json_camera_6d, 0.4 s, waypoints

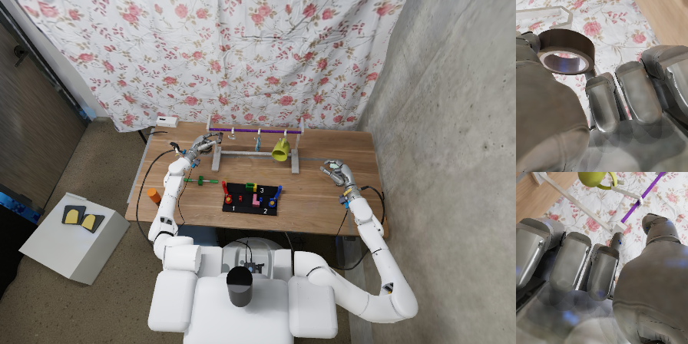R 303 -27 1263, -84 -25 48, -53 53 -66, 29, tips -62 -142 236, -58 -179 236, -29 -143 139, -8 -144 135, 11 -149 126. L -206 -174 1467, 100 -7 6, -9 -51 85, 57, tips -71 135 222, -72 208 223, -33 154 124, -12 156 120, 8 162 113. Camera 1420, 0 -51 -86
{"right": {"position": [0.303, -0.027, 1.263], "rotation": [0.088, 0.812, 0.577, -0.533, 0.528, -0.661], "gripper": 0.029, "thumb": [-0.062, -0.142, 0.236], "index": [-0.058, -0.179, 0.236], "middle": [-0.029, -0.143, 0.139], "ring": [-0.008, -0.144, 0.135], "little": [0.011, -0.149, 0.126]}, "left": {"position": [-0.206, -0.174, 1.467], "rotation": [0.032, 0.855, 0.517, -0.091, -0.512, 0.854], "gripper": 0.057, "thumb": [-0.071, 0.135, 0.222], "index": [-0.072, 0.208, 0.223], "middle": [-0.033, 0.154, 0.124], "ring": [-0.012, 0.156, 0.120], "little": [0.008, 0.162, 0.113]}}

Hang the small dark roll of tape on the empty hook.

{"right": {"position": [0.303, -0.027, 1.263], "rotation": [0.088, 0.812, 0.577, -0.533, 0.528, -0.662], "gripper": 0.030, "thumb": [-0.062, -0.142, 0.236], "index": [-0.058, -0.178, 0.236], "middle": [-0.029, -0.143, 0.139], "ring": [-0.008, -0.144, 0.134], "little": [0.011, -0.149, 0.126]}, "left": {"position": [-0.196, -0.182, 1.467], "rotation": [0.047, 0.855, 0.516, -0.093, -0.510, 0.855], "gripper": 0.013, "thumb": [-0.071, 0.135, 0.222], "index": [-0.072, 0.208, 0.223], "middle": [-0.033, 0.154, 0.124], "ring": [-0.012, 0.156, 0.120], "little": [0.008, 0.162, 0.113]}}
